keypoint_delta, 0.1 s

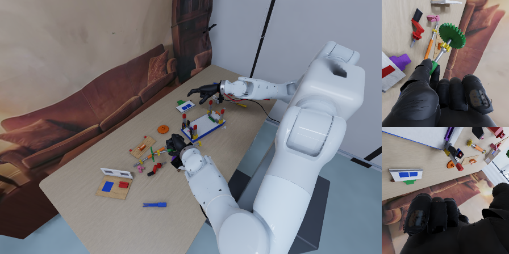R 39 646 768, -69 44 -58, 60 -11 -79, 86, tips -29 -97 197, -23 -206 203, -6 -136 119, 4 -135 105, 26 -135 103. L -101 701 470, -39 91 12, -29 -25 92, 13, tips 22 141 187, 22 165 183, -2 143 106, 14 142 90, 39 133 86. Camera 843, 0 75 67, 100 0 0

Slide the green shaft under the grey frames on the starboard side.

R494487521503514508509515501t500500500i500500500 L511487524506503492499498516t500500500i500500500l500500500
